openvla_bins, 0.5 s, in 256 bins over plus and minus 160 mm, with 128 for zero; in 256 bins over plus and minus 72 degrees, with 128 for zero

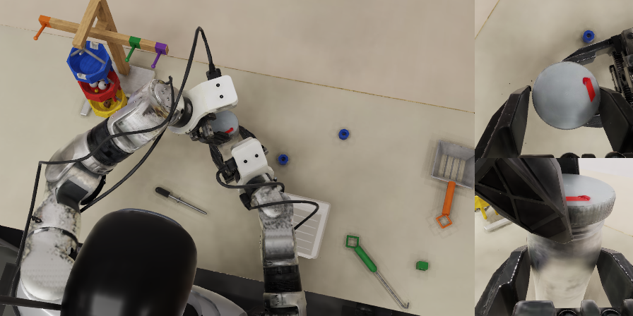R -21 -36 999, -48 -74 47, 87 -46 16, 50. L -24 -56 955, 56 13 82, 27 91 -32, 50. Camera 992, 0 -35 -94

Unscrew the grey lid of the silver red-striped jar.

128 128 128 128 128 127 29 128 128 128 128 128 128 25
